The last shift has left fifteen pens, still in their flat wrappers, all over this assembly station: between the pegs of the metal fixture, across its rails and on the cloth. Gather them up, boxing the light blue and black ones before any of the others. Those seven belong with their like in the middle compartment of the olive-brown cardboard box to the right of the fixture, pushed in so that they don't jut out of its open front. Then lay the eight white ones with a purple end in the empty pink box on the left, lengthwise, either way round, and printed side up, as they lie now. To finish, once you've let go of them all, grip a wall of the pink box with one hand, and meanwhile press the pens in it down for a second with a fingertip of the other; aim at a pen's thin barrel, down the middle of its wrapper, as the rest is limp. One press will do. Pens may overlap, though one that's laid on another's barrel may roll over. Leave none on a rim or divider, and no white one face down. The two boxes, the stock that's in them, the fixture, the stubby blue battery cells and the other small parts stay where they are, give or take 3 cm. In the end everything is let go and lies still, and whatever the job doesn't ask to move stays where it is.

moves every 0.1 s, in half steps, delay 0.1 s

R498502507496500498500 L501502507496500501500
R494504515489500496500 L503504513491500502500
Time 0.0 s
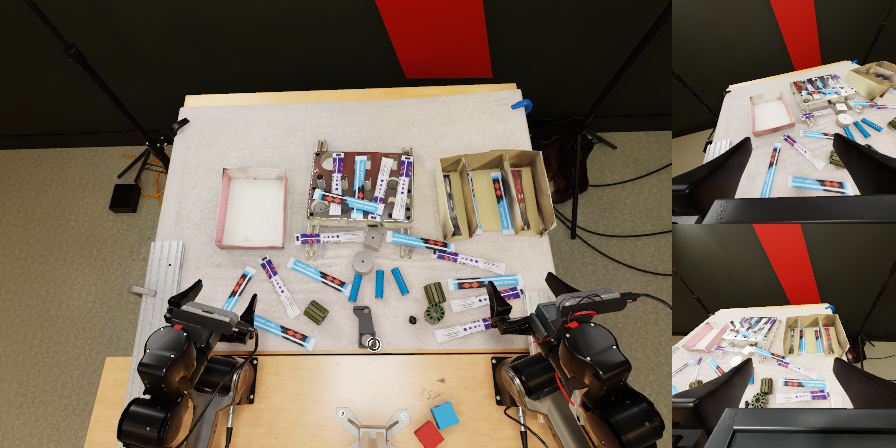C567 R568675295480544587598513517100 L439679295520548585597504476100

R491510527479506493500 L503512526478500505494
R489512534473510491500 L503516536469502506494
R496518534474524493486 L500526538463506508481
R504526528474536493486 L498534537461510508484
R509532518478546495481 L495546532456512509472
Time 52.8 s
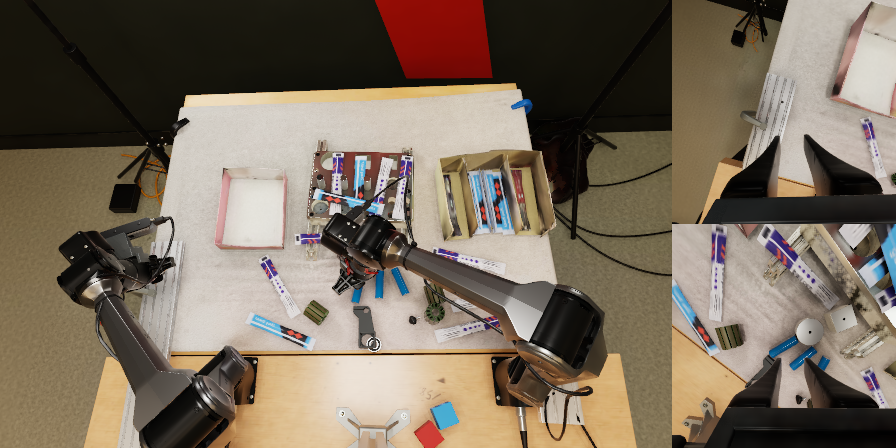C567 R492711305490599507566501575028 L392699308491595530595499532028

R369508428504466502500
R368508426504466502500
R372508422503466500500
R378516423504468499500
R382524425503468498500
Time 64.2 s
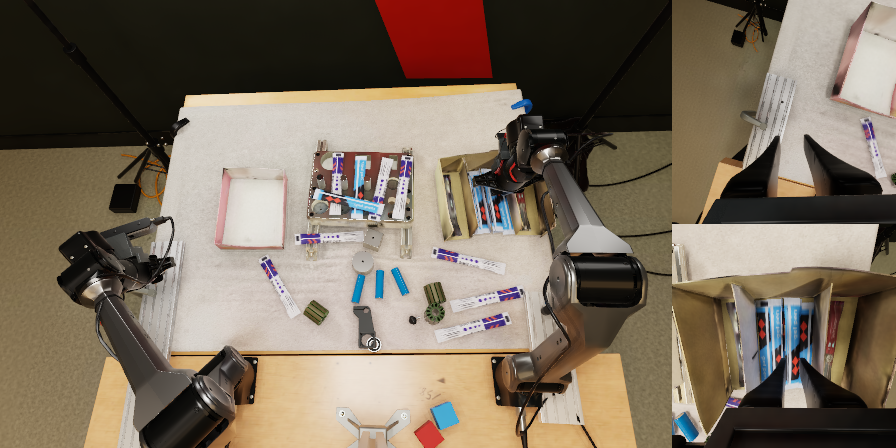C567 R577713357498599514600501507016 L392699308491595530595499532028

R409440485503460500500
R390460490503454500506
R383468490503450500500
R383468493504450502506
R383470493504450502500
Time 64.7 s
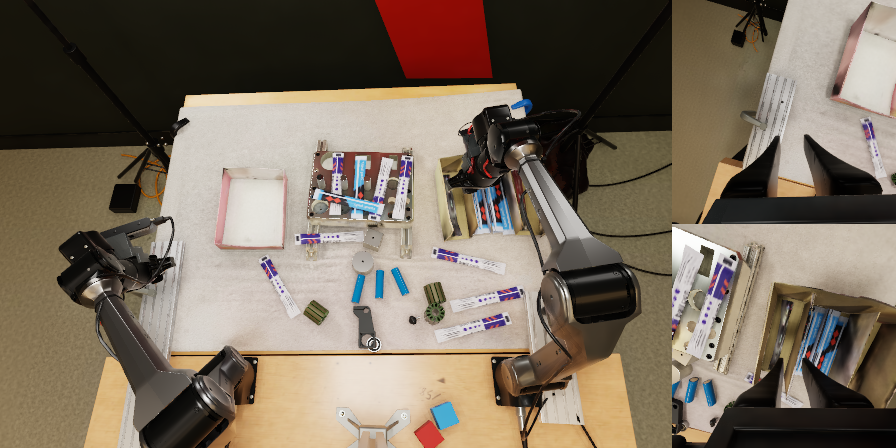C567 R556706355493599514593501538025 L392699308491595530595499532028

R383476493504450502500
R381480492503448500500
R381480492501448502500
R381480492501448502500
R383480490501450502500
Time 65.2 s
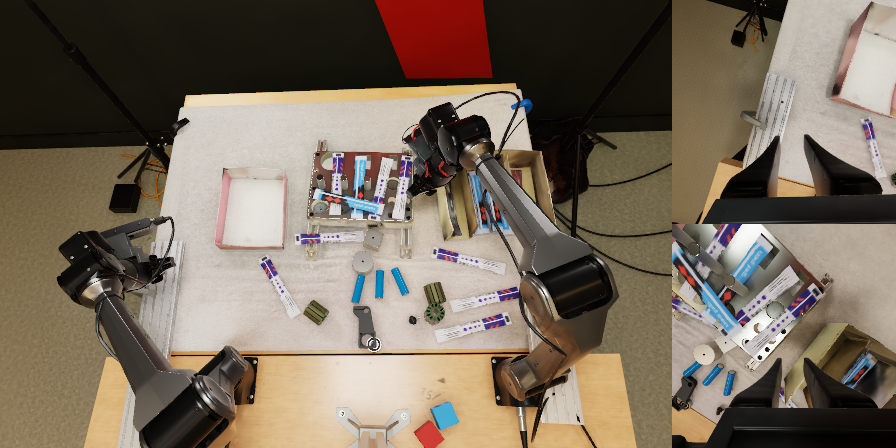C567 R532702355487598513573501568027 L392699308491595530595499532028

R383480490501450502500
R383480490500448503500
R383480490500448503500
R390488490500452503500
R398496486500454503500
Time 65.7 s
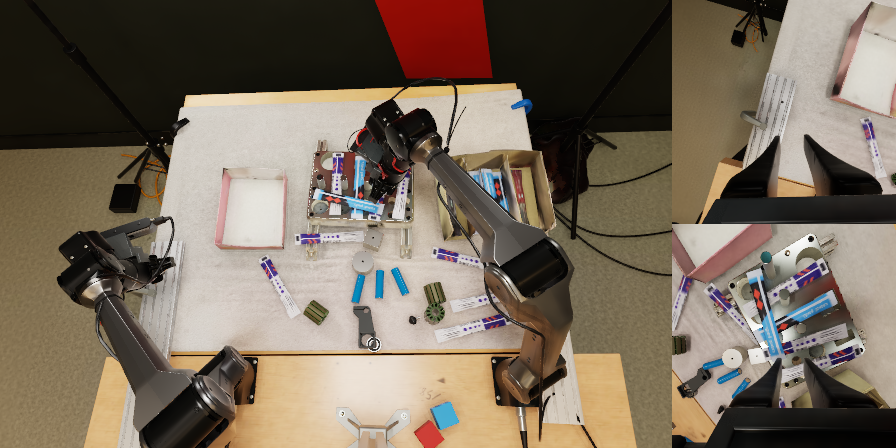C567 R505700354480598508542501591027 L392699308491595530595499532028

R424502488500466503500
R447504491498474501500
R472500494500486500500
R486496496500494500500
R496494495
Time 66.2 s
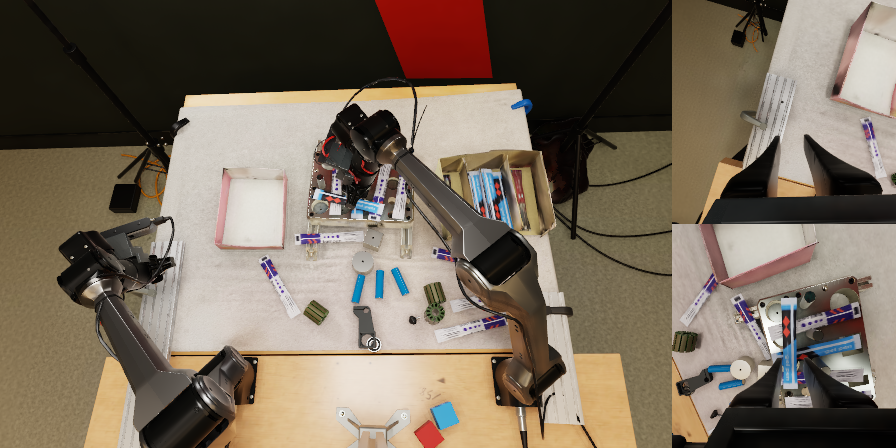C567 R497702353478598504528502596027 L392699308491595530595499532028

R499492498
R499492498
R499492498
R500494497
R500496497
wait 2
